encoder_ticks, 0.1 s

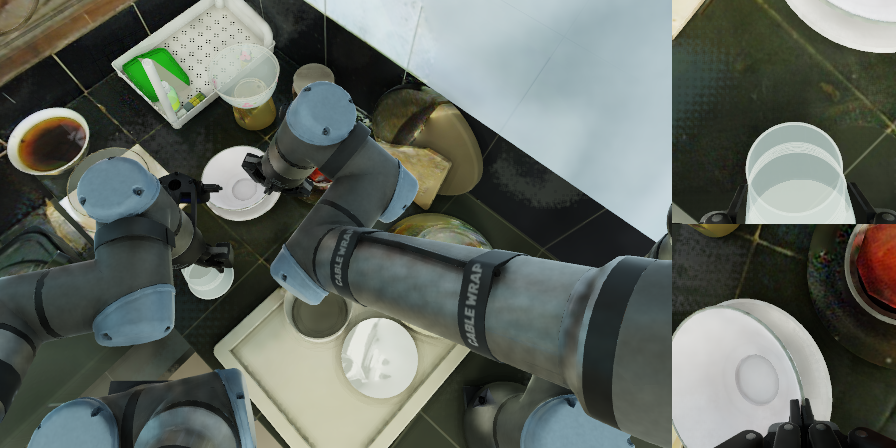R joints -34 -105 -120 -22 95 75, 419 113 90, 15 35 -92, -28 -88 -38, 4. L joints -78 -65 -148 -57 90 11, 269 228 70, 0 1 -100, 0 -100 -1, 67. Camera 74 -5 759, 38 -1 -93, 0 -100 1
1659,852,681,1793,3124,2896,4,1160,1310,359,1401,3077,2179,67

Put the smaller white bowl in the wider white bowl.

1661,839,669,1820,3119,2897,14,1160,1293,346,1430,3077,2179,87
